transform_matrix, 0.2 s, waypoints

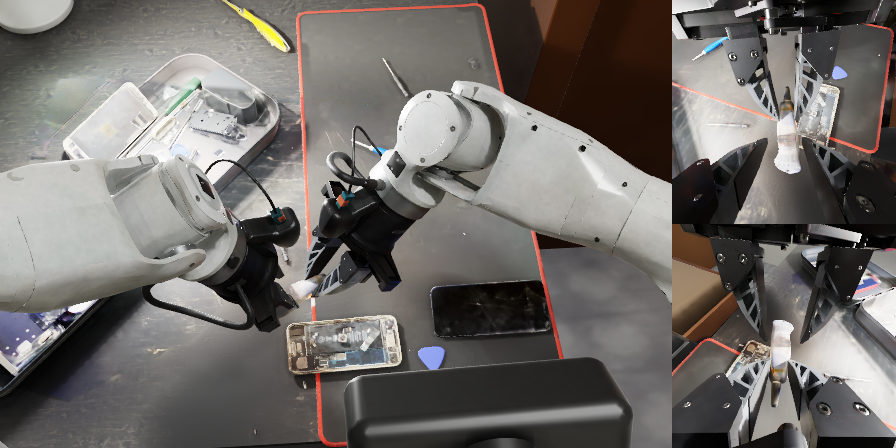R 385 66 79, -26 59 -76, 91 41 0, 19. L 371 112 89, 13 -40 -91, -94 -33 1, 41. Camera -38 73 910, 52 -3 -86, -6 -100 0
right matrix: -0.310 0.914 -0.262 0.385 0.698 0.406 0.590 0.066 0.646 0.000 -0.764 0.079; gripper: 0.019
left matrix: 0.302 -0.944 0.131 0.371 -0.855 -0.329 -0.401 0.112 0.422 0.009 -0.907 0.089; gripper: 0.041

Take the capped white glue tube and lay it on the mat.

right matrix: -0.307 0.916 -0.260 0.380 0.700 0.402 0.590 0.052 0.645 0.000 -0.764 0.077; gripper: 0.009
left matrix: 0.302 -0.944 0.131 0.370 -0.855 -0.329 -0.401 0.115 0.421 0.009 -0.907 0.094; gripper: 0.042
